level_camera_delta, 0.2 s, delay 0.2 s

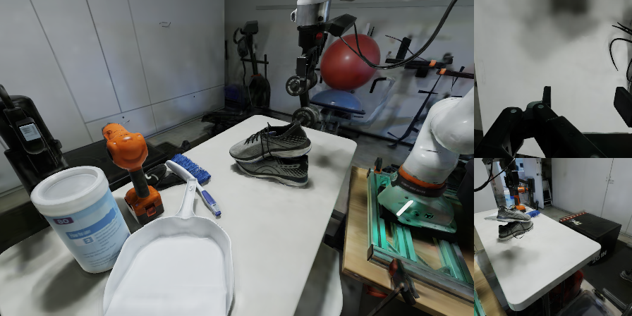R 248 137 704, 18 97 14, -57 22 -80, 67. Camera 451, 2 55 83, 100 -3 0

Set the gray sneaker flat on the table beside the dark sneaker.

R414536414492483479472
